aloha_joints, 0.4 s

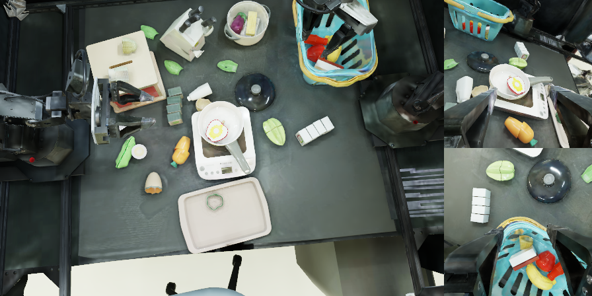R joints -46 -15 27 31 81 -79, 113 -206 201, -37 34 -87, 84 51 -16, 50. L joints -1 -40 76 -7 -24 -17, 5 163 187, 2 -98 -21, -92 -10 38, 60. Camera -219 24 783, 21 -1 -98, -9 -100 -1
[-0.018, -0.701, 1.334, -0.117, -0.427, -0.295, 1.00, -0.800, -0.268, 0.469, 0.533, 1.410, -1.375, 0.84]

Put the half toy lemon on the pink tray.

[-0.018, -0.701, 1.334, -0.117, -0.427, -0.295, 1.00, -0.941, -0.255, 0.512, 0.516, 1.482, -1.583, 0.82]
